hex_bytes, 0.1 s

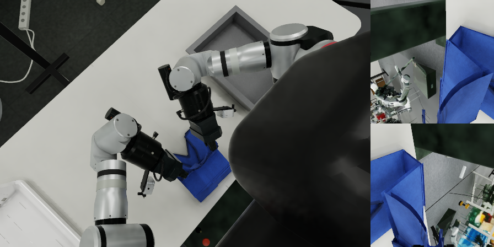R 77 754 112, 32 60 -73, 43 -78 -45, 12. L -10 755 33, 71 60 -36, -43 78 46, 12. Camera 922, 0 97 24, 100 0 0

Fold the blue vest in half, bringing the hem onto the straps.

80270C7E589C8037DEFFF7F28F57EF7767F8824FFF
